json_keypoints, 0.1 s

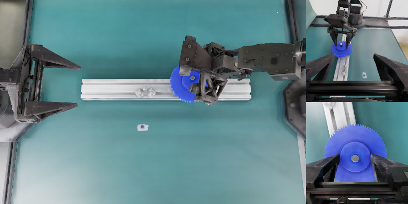R 71 -92 69, 10 45 -89, 98 -19 1, 55. L -5 174 273, 0 -97 -23, -100 0 2, 73. Camera -157 -10 783, 22 4 -97, 0 -100 -4
{"right": {"points": [59.5, -145.9, 175.4, 34.4, -85.1, 68.2, 108.2, -99.7, 69.0]}, "left": {"points": [-4.8, 290.6, 301.0, -51.4, 173.6, 274.4, 41.5, 173.9, 272.5]}}

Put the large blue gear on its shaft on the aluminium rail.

{"right": {"points": [59.7, -145.4, 175.8, 55.1, -87.5, 69.4, 88.2, -94.0, 69.8]}, "left": {"points": [-4.8, 290.6, 301.0, -51.5, 173.6, 274.5, 41.5, 173.9, 272.5]}}
